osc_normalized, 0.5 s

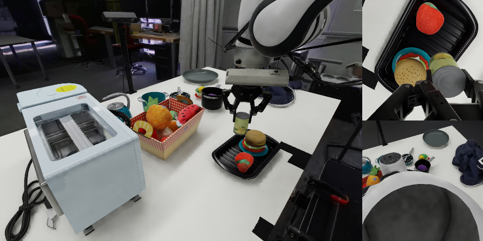R 443 -43 142, -4 -1 -100, 87 48 -4, 43. Camera 246 444 444, 58 -62 -53, -73 -68 0

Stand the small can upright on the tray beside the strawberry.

[-0.015, 0.027, -0.274, 0.002, -0.006, -0.015, 0.91]
